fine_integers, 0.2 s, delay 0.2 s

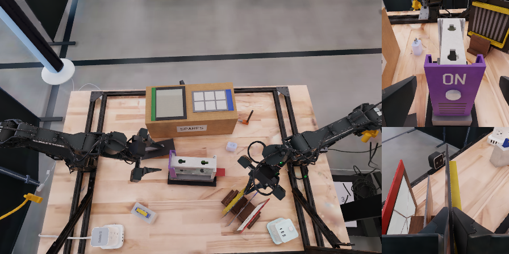R -157 -189 180, -57 62 -54, 74 68 0, 3. L -33 122 199, -7 -90 -43, -100 8 0, 79. Camera -291 9 1034, 41 -1 -91, -3 -100 -1
-15652,-18899,17966,-8743,-19907,-4772,311,-3294,12153,19862,14578,-15736,9189,7891

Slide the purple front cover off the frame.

-15686,-18883,16937,-8752,-19930,-4762,0,-3280,12155,19867,14579,-15732,9194,7938
